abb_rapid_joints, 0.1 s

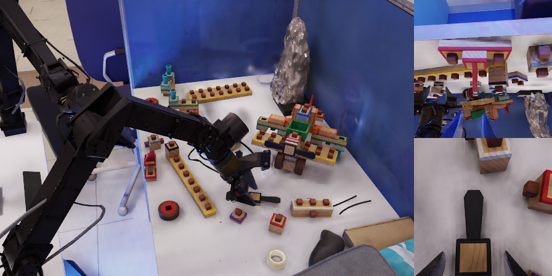R joints 12 130 94 -25 27 39, 533 -255 24, 51 -34 -79, -54 -84 1, 53. L joints -58 102 64 -14 -33 148, 292 -30 102, 68 -20 -70, 28 96 0, 19. Camera 161 -819 740, 31 71 -63, 92 -40 0
T_ROB_R: MoveAbsJ [12.2,129.6,94.3,-24.6,27.2,39.4], vmax, fine, tool0;
T_ROB_R: g_MoveTo 53.4;
T_ROB_L: MoveAbsJ [-58.1,101.8,64.1,-14.4,-33.5,148.2], vmax, fine, tool0;
T_ROB_L: g_MoveTo 19.4;

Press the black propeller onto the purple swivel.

T_ROB_R: MoveAbsJ [11.8,130.8,94.6,-23.2,26.3,38.6], vmax, fine, tool0;
T_ROB_R: g_MoveTo 52.7;
T_ROB_L: g_MoveTo 20.4;
